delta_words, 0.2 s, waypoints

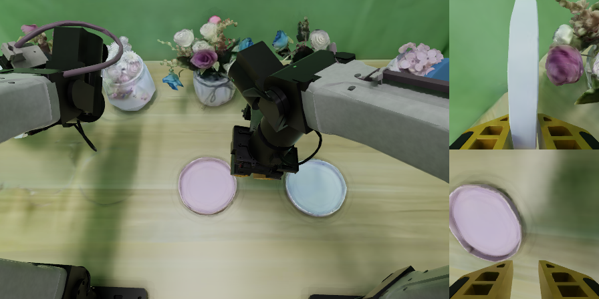R 36 503 228, -24 97 0, 97 24 -4, 20. L -358 447 324, -84 46 28, 50 46 74, 16. Camera 575, -1 88 47, 100 1 0

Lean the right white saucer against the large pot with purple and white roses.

R near 1 tipaway 0 open 1 L left 1 down 1 tipaway 0 close 16
